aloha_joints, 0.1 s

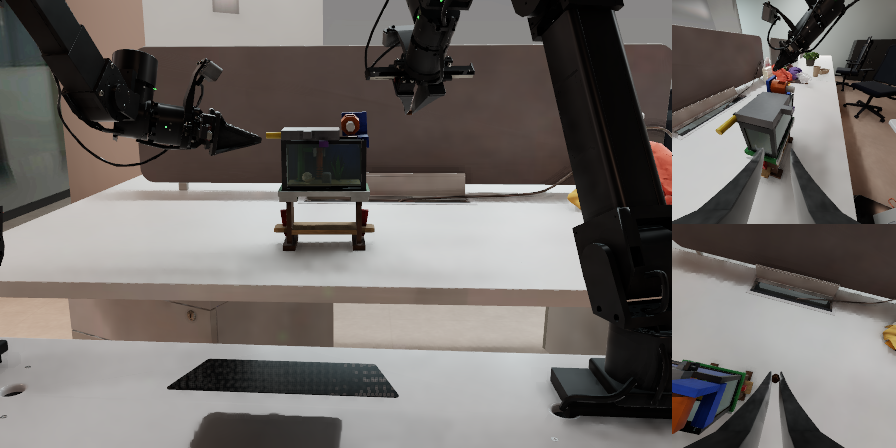R joints 19 117 116 -41 4 2, 539 -129 222, 69 16 -70, 25 -97 2, 8. L joints -4 100 57 22 59 22, 420 114 181, 38 -91 -18, -92 -38 -2, 29. Camera -474 -85 264, 97 8 -23, 8 -100 0
[-0.069, 1.746, 0.989, 0.391, 1.034, 0.384, 0.33, 0.334, 2.046, 2.020, -0.723, 0.071, 0.043, 0.10]

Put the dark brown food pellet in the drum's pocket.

[-0.069, 1.746, 0.989, 0.391, 1.034, 0.384, 0.34, 0.411, 1.986, 2.054, -0.793, -0.033, -0.074, 0.00]
